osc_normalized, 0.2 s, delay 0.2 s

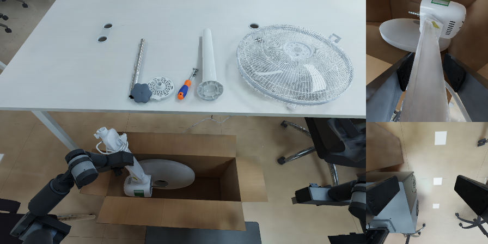R 288 -410 527, -2 0 -100, -2 -100 0, 86. L 425 365 502, 22 -22 -95, -21 94 -27, 44. Camera 179 80 1331, 51 3 -86, 4 -100 -1

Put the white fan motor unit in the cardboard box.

[0.000, 0.000, 0.000, 0.000, 0.000, 0.000, -1.00, -0.014, -0.018, -0.042, 0.023, -0.016, -0.042, 1.00]
